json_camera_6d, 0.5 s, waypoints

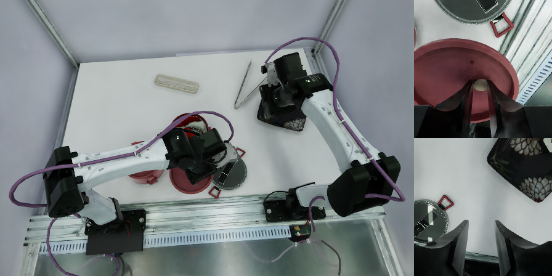R 214 -87 814, -12 -1 99, 96 -27 12, 37. L -25 122 786, 29 34 90, 40 81 -43, 20. Camera 888, -2 -46 -89
{"right": {"position": [0.214, -0.087, 0.814], "rotation": [-0.263, -0.964, -0.044, 0.957, -0.266, 0.116], "gripper": 0.037}, "left": {"position": [-0.025, 0.122, 0.786], "rotation": [0.872, -0.480, -0.101, 0.396, 0.810, -0.433], "gripper": 0.020}}

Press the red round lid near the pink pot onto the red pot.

{"right": {"position": [0.214, -0.087, 0.814], "rotation": [-0.264, -0.963, -0.045, 0.956, -0.268, 0.117], "gripper": 0.036}, "left": {"position": [-0.051, -0.026, 0.815], "rotation": [0.630, -0.767, 0.123, 0.758, 0.572, -0.314], "gripper": 0.000}}
